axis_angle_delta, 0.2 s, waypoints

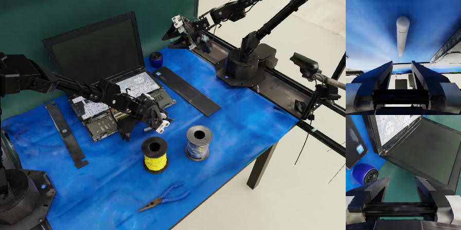R 198 -233 155, 45 76 -47, 3 51 86, 45. L -19 -56 29, -13 -70 -70, 98 -19 0, 28. Camera -537 343 747, 52 -43 -73, -63 -77 0

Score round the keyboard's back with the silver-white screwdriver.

right position: 0.0 0.0 0.0; rotation: 0.74 0.39 -0.55 0.1; gripper: 4.5
left position: -0.1 0.2 -1.7; rotation: 1.00 0.03 0.04 1.6; gripper: 2.7
